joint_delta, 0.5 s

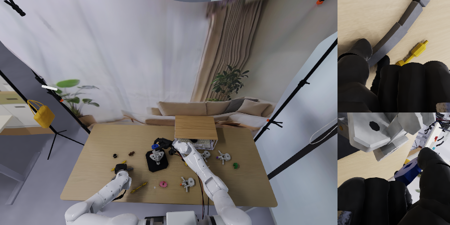R joints -47 -83 49 -57 -5 0 30, 552 116 195, -32 93 -15, -88 -23 41, 38, tips -5 -120 210, 7 -165 203, -20 -127 106, -7 -125 94, 13 -116 90. L joints 57 -27 -15 -93 40 41 -16, 442 394 12, 1 1 -100, 89 45 1, 25, tips -15 136 206, 2 165 200, -19 130 105, -5 128 94, 12 123 87. Camera -52 61 1270, 67 -4 -74, -5 -100 1

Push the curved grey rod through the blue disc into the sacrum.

R500500500500500500500487t499500500i500499500 L498489501506506505497478t505505498i503493496
